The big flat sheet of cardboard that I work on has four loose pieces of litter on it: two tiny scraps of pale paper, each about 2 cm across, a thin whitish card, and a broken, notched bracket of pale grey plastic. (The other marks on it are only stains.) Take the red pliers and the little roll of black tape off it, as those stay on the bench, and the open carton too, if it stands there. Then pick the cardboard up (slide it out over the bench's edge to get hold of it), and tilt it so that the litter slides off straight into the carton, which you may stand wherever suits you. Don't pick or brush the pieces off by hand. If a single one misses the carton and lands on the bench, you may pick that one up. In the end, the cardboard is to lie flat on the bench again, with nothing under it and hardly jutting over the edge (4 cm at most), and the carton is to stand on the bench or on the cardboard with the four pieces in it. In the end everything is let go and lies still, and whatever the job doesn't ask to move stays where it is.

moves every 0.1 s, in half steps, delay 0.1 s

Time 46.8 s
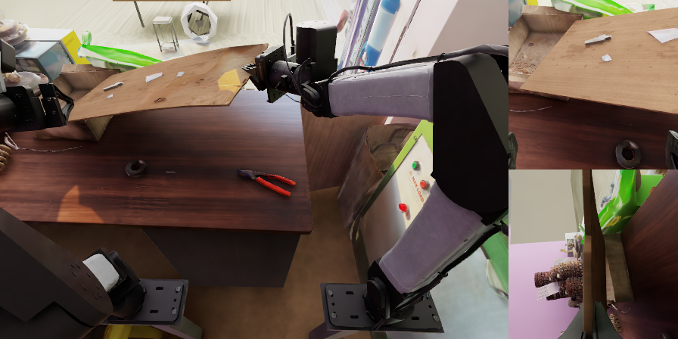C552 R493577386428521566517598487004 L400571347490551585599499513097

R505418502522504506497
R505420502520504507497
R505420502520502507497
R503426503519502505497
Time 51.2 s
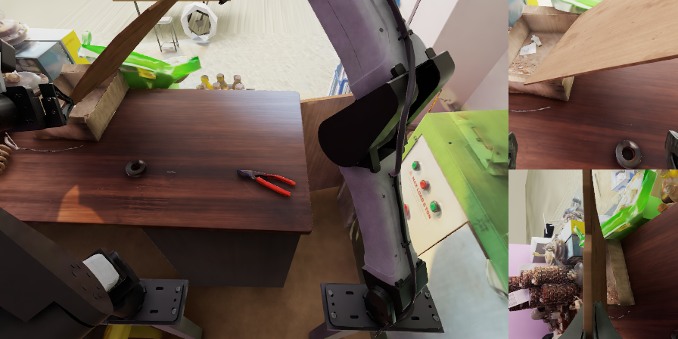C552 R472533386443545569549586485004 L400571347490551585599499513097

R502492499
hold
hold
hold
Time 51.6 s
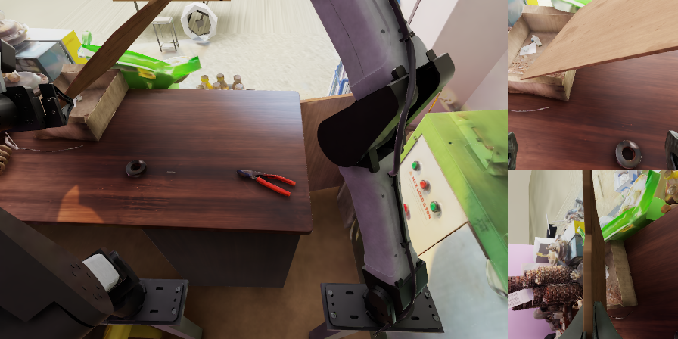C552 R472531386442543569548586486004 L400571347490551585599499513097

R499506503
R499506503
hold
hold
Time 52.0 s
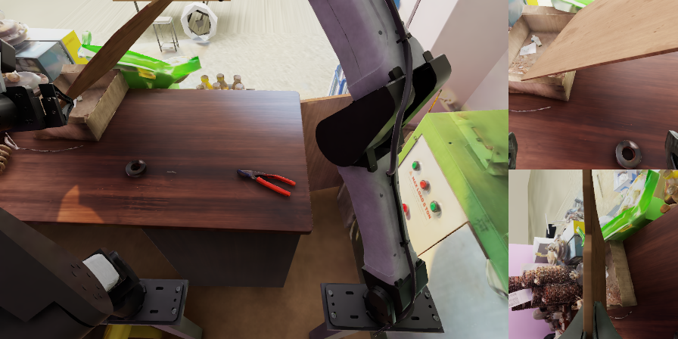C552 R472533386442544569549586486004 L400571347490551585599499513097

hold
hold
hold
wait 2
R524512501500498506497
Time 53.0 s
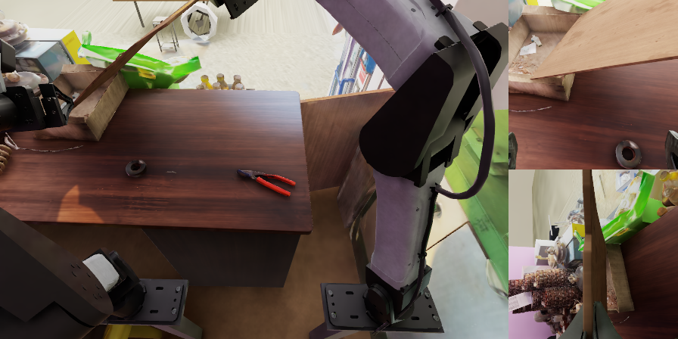C552 R480541390441540570544589486004 L400571347490551585599499513097

R582516478505488517497
R575528477503486518497
R572532476503484516497
R547520473501486513497
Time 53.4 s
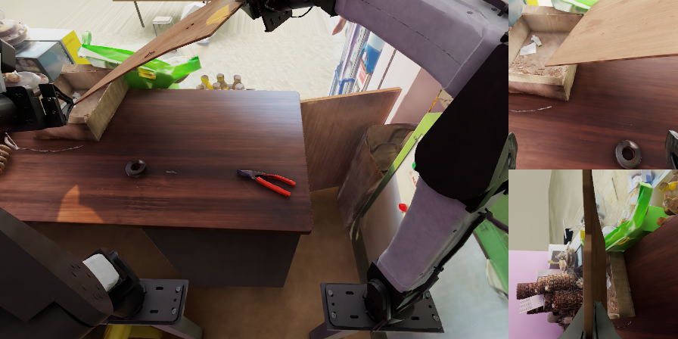C552 R494546392437533571536593489004 L400571347490551585599499513097

R546520474501484513497
R549522477504484516497
R563532480503484518497
R545522477501488513497
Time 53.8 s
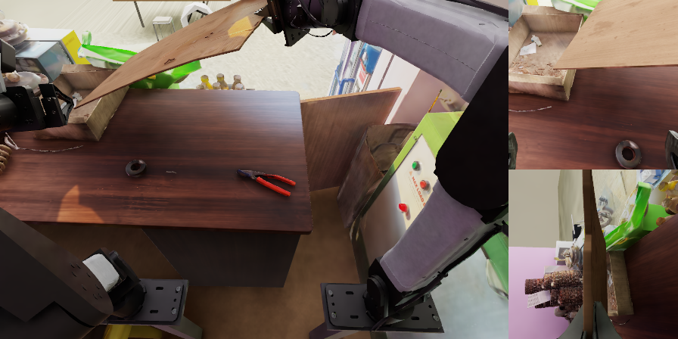C552 R504552394433527569530595493004 L400571347490551585599499513097

R537530476499486513497
R539532479502486514497
R551544483501484517497
R538532482498488512497
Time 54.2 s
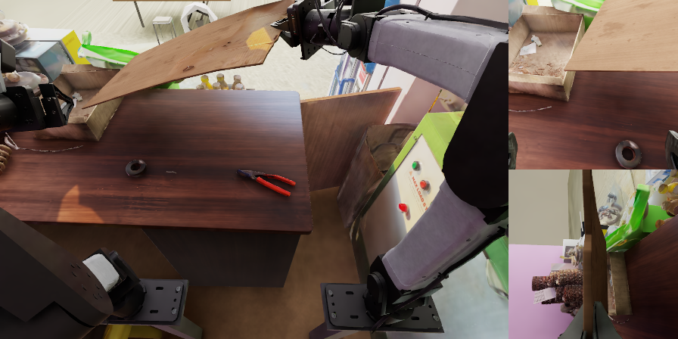C552 R512558395430521568525597496004 L400571347490551585599499513097

R530544483497486512497
R528558490497486512497
R538582497493486514497
R528580499487488510497
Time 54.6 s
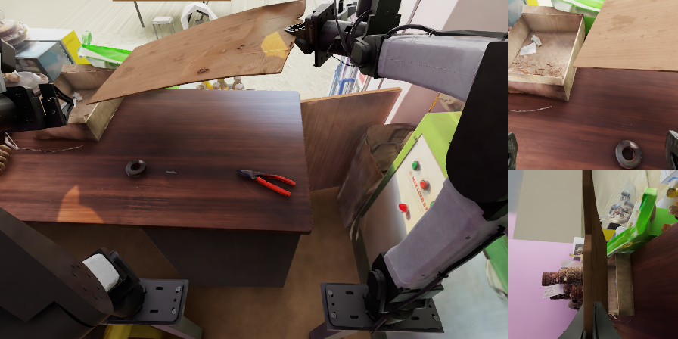C552 R519561396427513567520598502004 L400571347490551585599499513097

R525588498484488509497
R525584498489486511497
R536592504492486512497
R527582497487488510497
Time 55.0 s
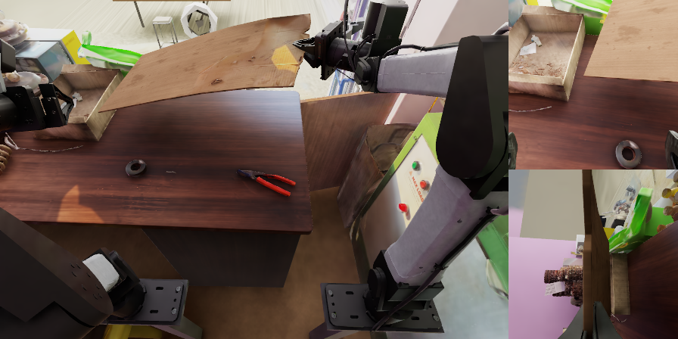C552 R524571400424510565516599503004 L400571347490551585599499513097

R524586494484488509497
R526580495489488511497
R536592502490488513497
R528582495485490511497
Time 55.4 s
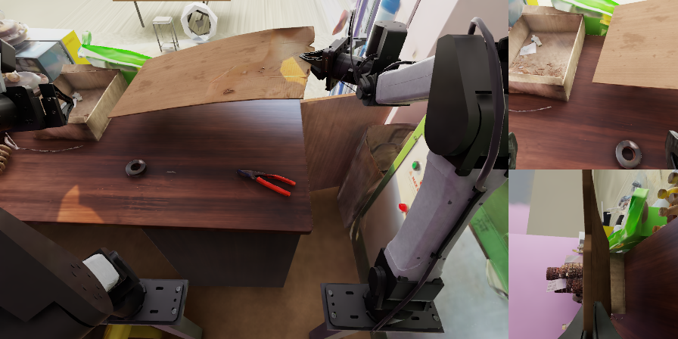C552 R530580403422507562512599505004 L400571347490551585599499513097

R525586492483488511497
R526580494489486511497
R537592500488486512497
R529574496485490511497
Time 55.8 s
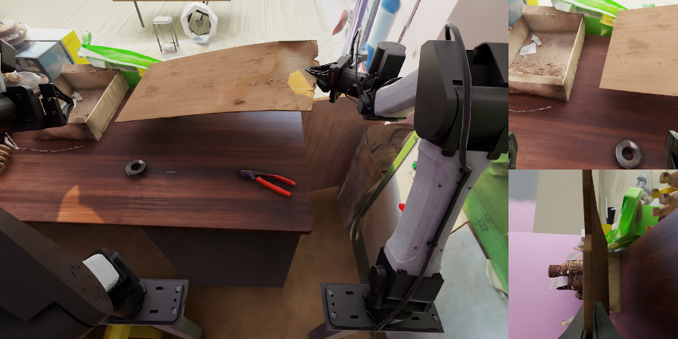C552 R535593405420505560508600502004 L400571347490551585599499513097

R526560500491490510497
R528550505499488509497
R535566511497488512497
R534584508491490510497
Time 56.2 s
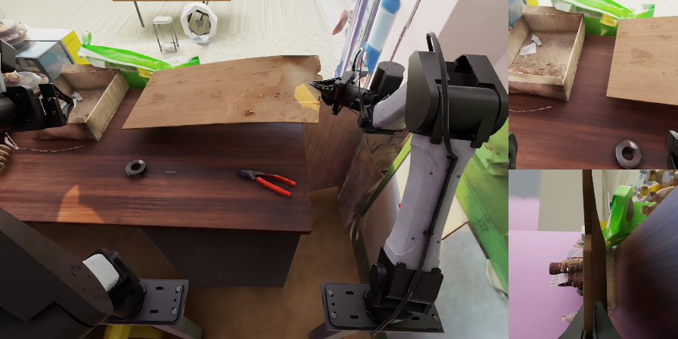C552 R541605408418501557504600503004 L400571347490551585599499513097

R526590504489490509497
R516576502490490508497
R507570501492492508497
R504568498493494505497
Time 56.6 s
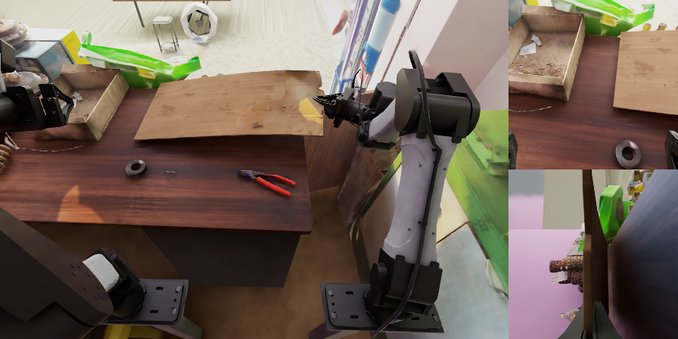C552 R543616410416500555501600501004 L400571347490551585599499513097

R503566497493496503497
R502546495493498503497
R502536495
R500530496
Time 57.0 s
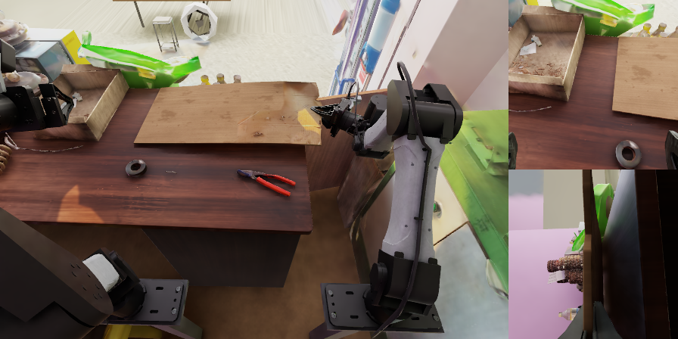C552 R543624410416500554500600499004 L400571347490551585599499513097

R500536496
R500536494494498502497
R498532494
R498526496
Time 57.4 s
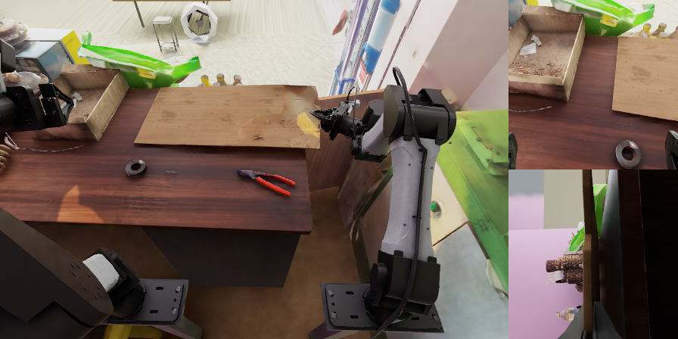C552 R543629410416500554499600499004 L400571347490551585599499513097

R498526494
R498526494
R497526493
R497520493
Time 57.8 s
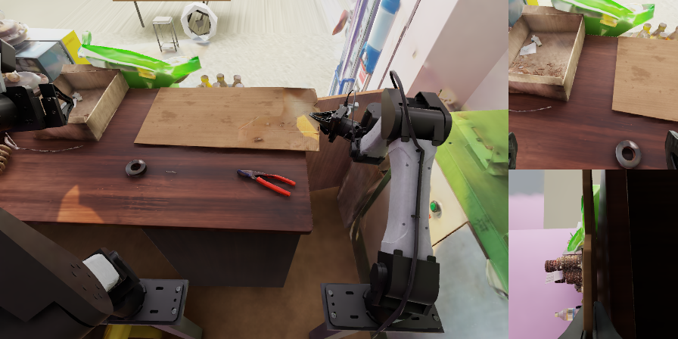C552 R543632411416500554499600499004 L400571347490551585599499513097

R497514493
R497510493
R499510492
R499510492
R499510492
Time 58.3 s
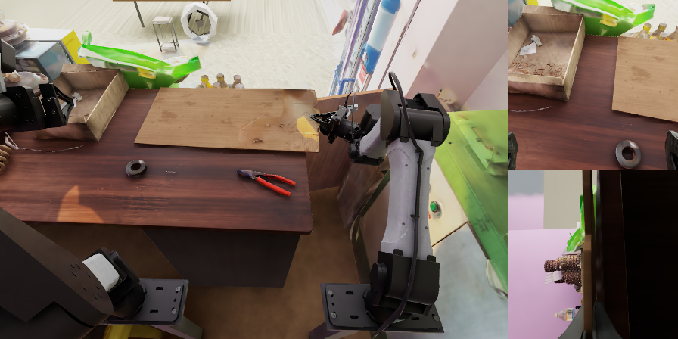C552 R543632411416500554499600499004 L400571347490551585599499513097

R498510494
R498508494
R498506494
R498504496
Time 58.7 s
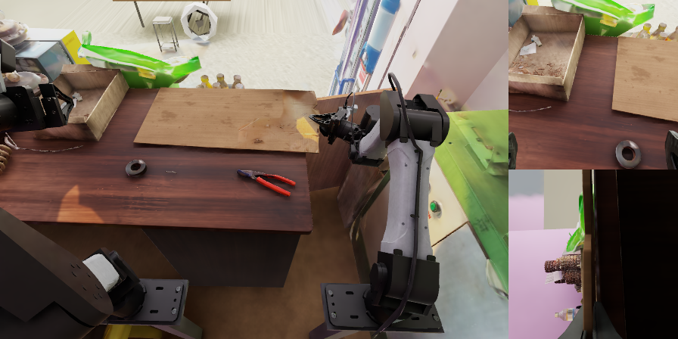C552 R543633411416500554499600498004 L400571347490551585599499513097

R498504496
R498504496
R498502496
R498502496
R498502496
R498502496
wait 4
R501502497500500500517
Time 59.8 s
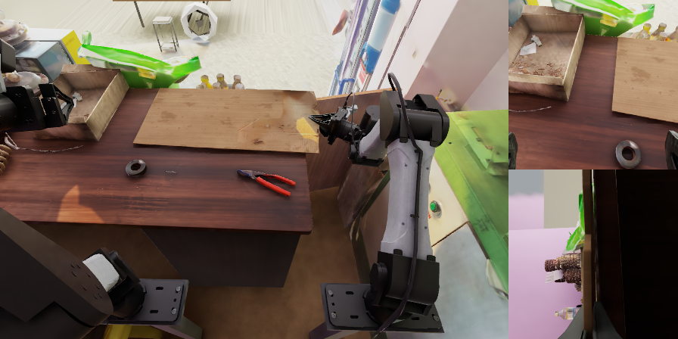C552 R543633410416500554499600498004 L400571347490551585599499513097

R501502497500500500517
R500502500497500499512
hold
hold
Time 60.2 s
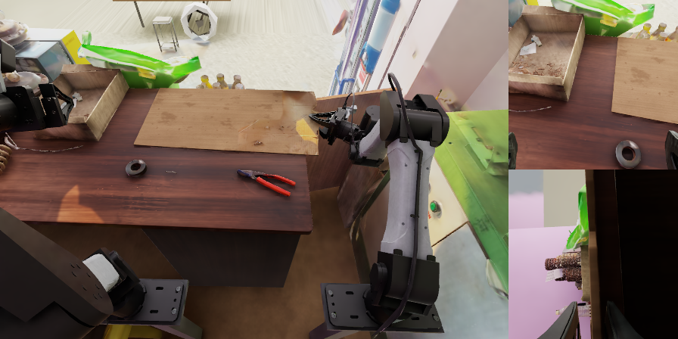C552 R542634410415501553498600495019 L400571347490551585599499513097

R502496504
R523496503
R546496502
R572494502
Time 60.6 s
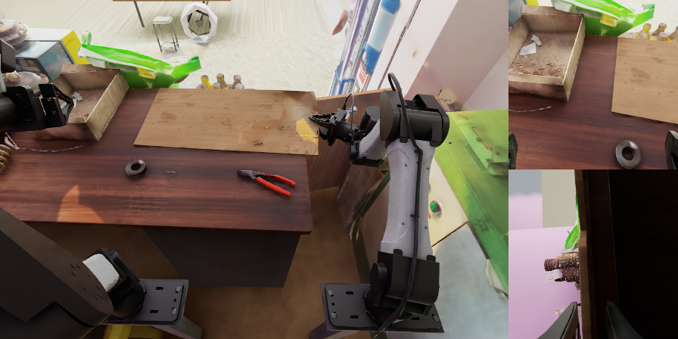C552 R544634409415501553498600495019 L400571347490551585599499513097

R592492502
R571488505506500500500
R537490506508498499481
R510496504504496498481
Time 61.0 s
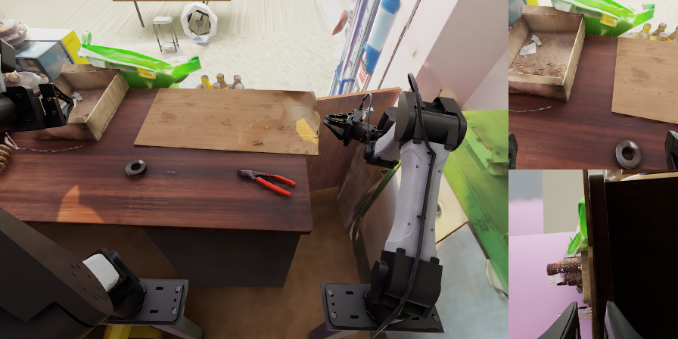C552 R557633409417501556498600496005 L400571347490551585599499513097

R500498506502496499495
R501494508
R502494510
R502494510
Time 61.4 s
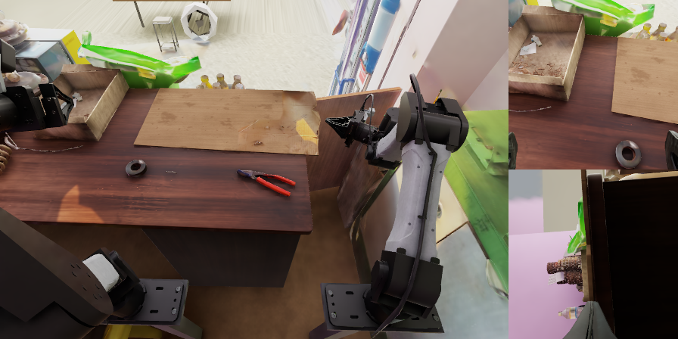C552 R557633409416501554498600496000 L400571347490551585599499513097

R486496508
R467500505
R450502504
R436502503
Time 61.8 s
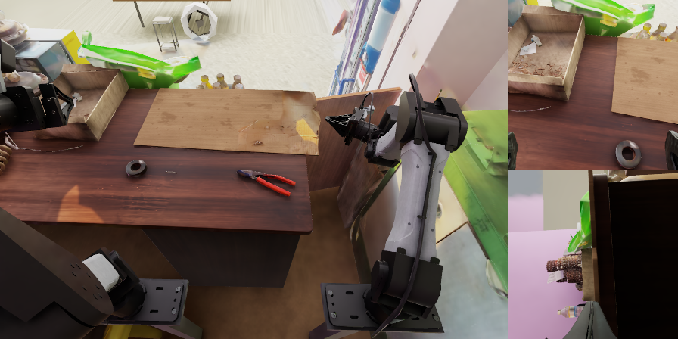C552 R554633410415501553499600497000 L400571347490551585599499513097

R435502501
R441504499
R441502499
R442496501
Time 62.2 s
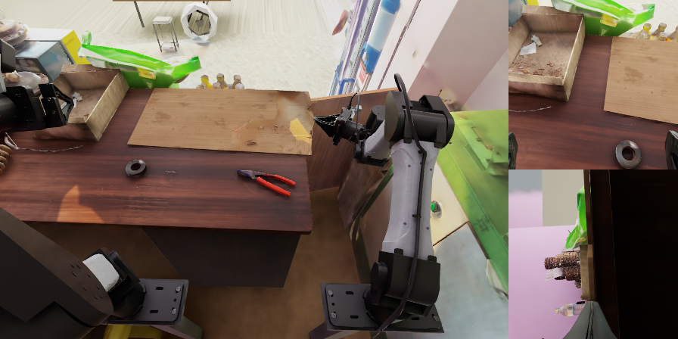C552 R543634410415501552499600496000 L400571347490551585599499513097

R459494500
R478492500
R517482493
R546476485
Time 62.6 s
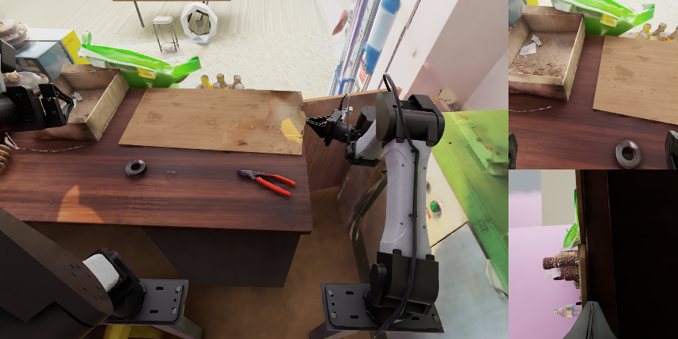C552 R540635410415501552499600496000 L400571347490551585599499513097

R558440473503502501515
R570400470506502500515
R551354472508500499533
R529328475510498498522
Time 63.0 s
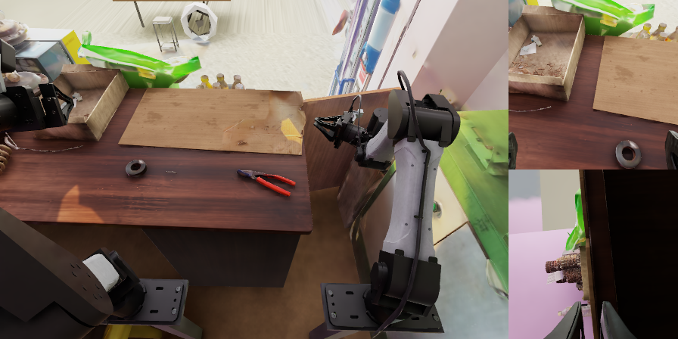C552 R549628406416502554498600493026 L400571347490551585599499513097

R511344476510498498523
R509374475508498499514
R509426479502500499507
R508460484
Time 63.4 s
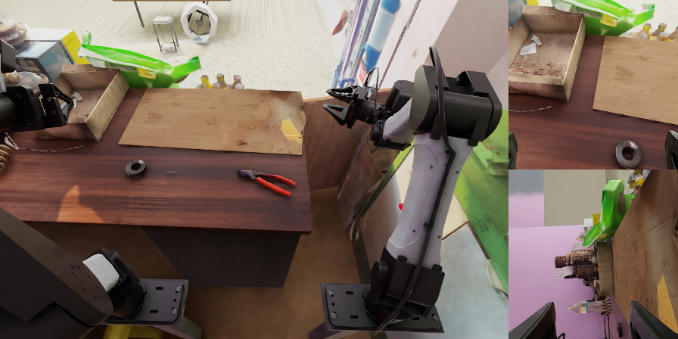C552 R551609404415501553499600497049 L400571347490551585599499513097

R505476487
R503476488
R504474490
R506476493
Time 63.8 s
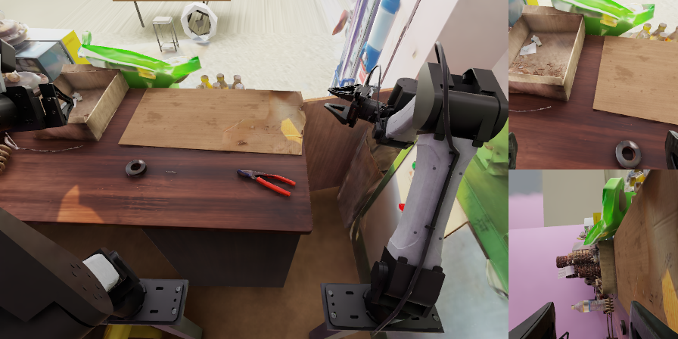C552 R551607403415501553498600496049 L400571347490551585599499513097

R505482496
R501492497
hold
hold
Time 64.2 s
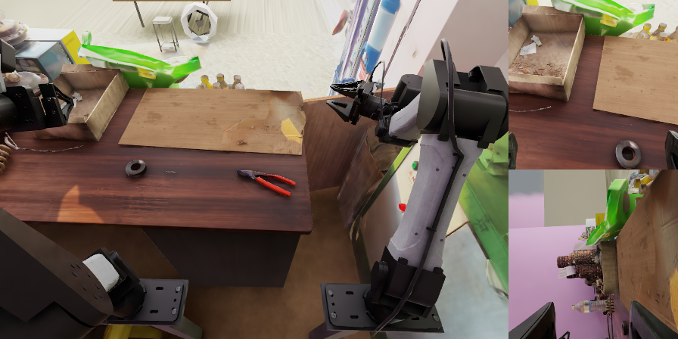C552 R551606403415501553499600497049 L400571347490551585599499513097

hold
hold
hold
hold
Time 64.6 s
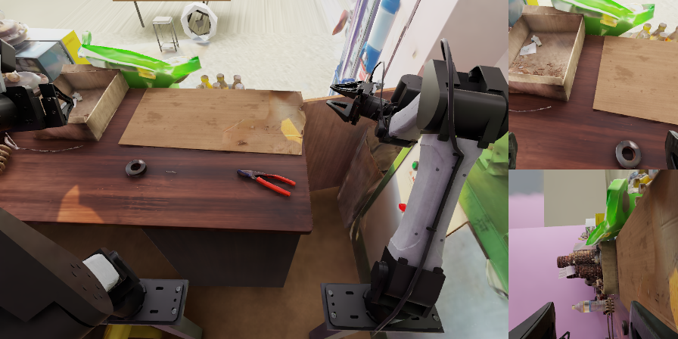C552 R551606403415501553499600497049 L400571347490551585599499513097

hold
hold
hold
hold
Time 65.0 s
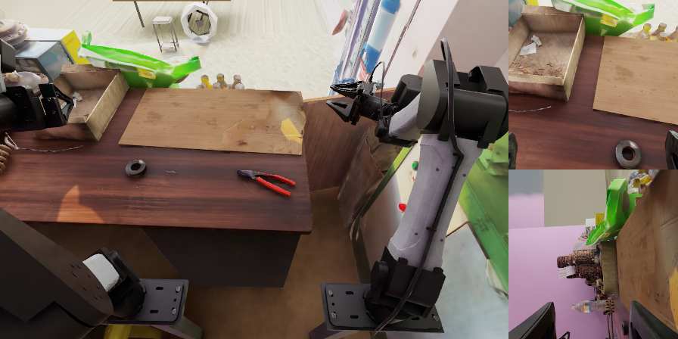C552 R551606403415501553499600497049 L400571347490551585599499513097

hold
hold
hold
hold
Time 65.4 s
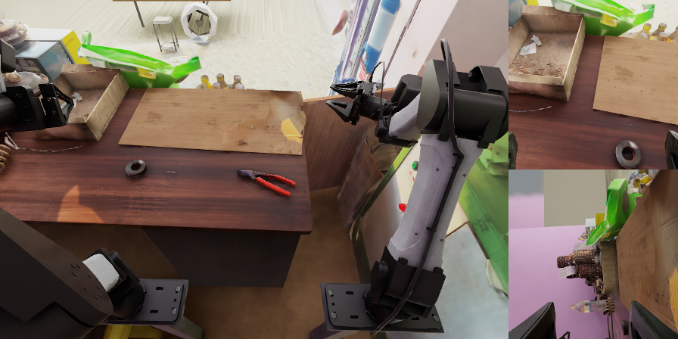C552 R551606403415501553499600497049 L400571347490551585599499513097

done
